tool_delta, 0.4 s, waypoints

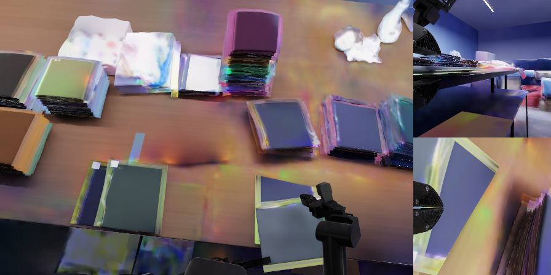R 480 1234 351, -22 80 56, 93 0 36, 0. L 301 1324 87, 98 0 22, 0 100 0, 35. Camera 1343, 2 88 48, 100 -2 0

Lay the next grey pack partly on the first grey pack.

R490564486493499508500 L500501502499502500465
